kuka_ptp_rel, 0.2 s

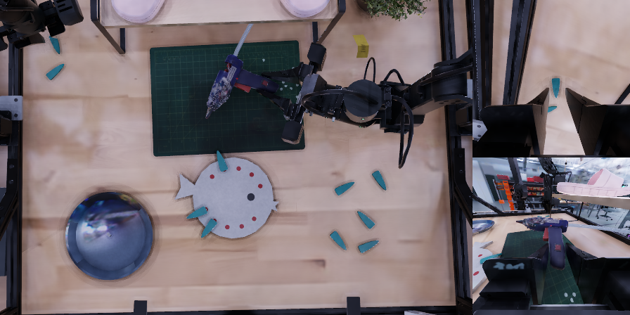R joints -2 115 21 80 17 2, 63 -59 77, 32 92 -22, 95 -33 3, 26. L joints 61 83 38 -45 -1 -50, 178 355 32, 2 0 -100, 33 -94 0, 24. Camera -115 -5 844, 6 0 -100, -2 -100 0

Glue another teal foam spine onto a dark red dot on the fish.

R: GRIP(0.0)
L: PTP_REL {A1 0.73, A2 0.79, A3 0.09, A4 0.40, A5 0.28, A6 -0.10}
L: GRIP(22.5)
